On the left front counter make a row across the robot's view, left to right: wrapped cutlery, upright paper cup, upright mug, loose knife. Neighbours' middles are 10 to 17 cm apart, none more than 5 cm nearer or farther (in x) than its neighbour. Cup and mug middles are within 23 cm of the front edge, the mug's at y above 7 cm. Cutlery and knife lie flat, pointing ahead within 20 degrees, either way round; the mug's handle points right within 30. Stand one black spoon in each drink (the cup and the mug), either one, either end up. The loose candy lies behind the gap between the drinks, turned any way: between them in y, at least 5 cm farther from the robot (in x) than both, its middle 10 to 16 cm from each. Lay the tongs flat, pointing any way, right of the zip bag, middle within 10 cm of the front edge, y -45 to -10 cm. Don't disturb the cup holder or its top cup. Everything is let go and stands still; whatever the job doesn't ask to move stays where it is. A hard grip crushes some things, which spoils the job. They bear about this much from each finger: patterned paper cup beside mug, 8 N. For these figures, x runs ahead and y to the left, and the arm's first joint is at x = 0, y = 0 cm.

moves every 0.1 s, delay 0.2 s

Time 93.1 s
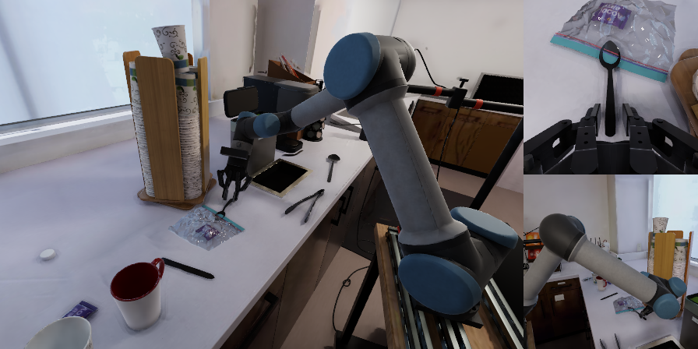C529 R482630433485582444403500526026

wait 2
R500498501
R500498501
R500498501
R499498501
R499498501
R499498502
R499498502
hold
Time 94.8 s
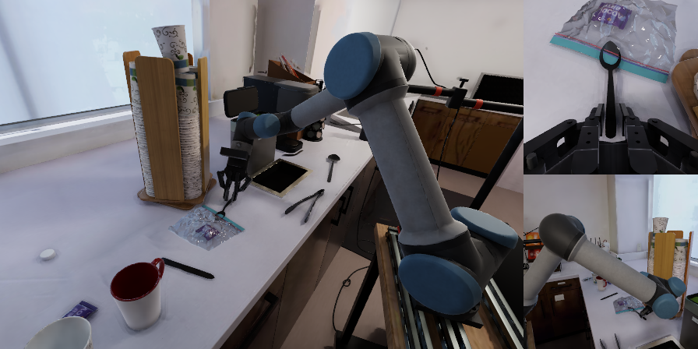C529 R482630433485582444403500526015

R501501499500500500488
R501501499500500500488
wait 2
R500490499
R500478499
R506461487503500499490
R511446475506500498490
R517445449513500497490
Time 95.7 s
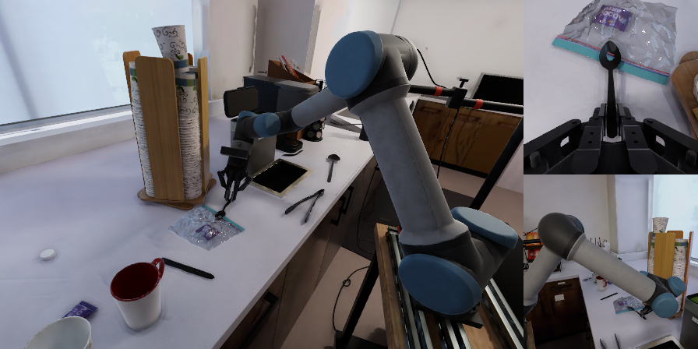C529 R482628432485582444403500526012

R523448426519500495490
R516450409526500494490
R507452398531500492490
R494451395535500491490
R484450394537500491490
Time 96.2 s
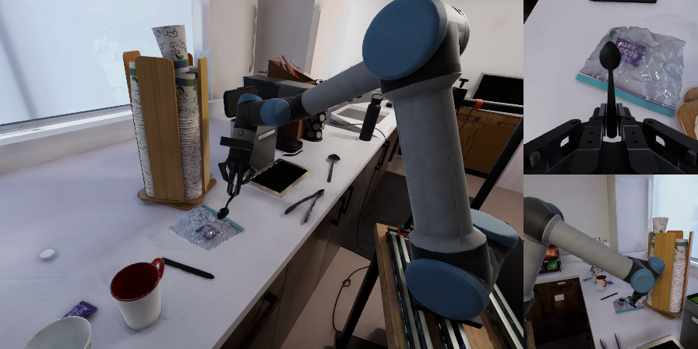C529 R486612416489590457403500525012

R476448394539500491490
R471446395540500491490
R468445395541500492490
R465444396541500492490
R460444397539500492490
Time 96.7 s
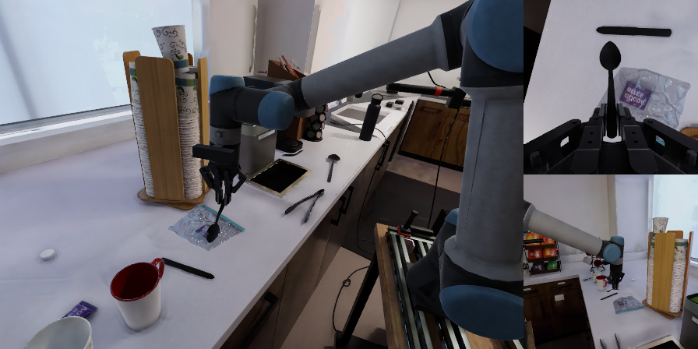C529 R482598384500600494403502525012

R454445398538500493490
R446451405533500493490
R438456412528499494490
R438466425522499496490
R440474437517499497490
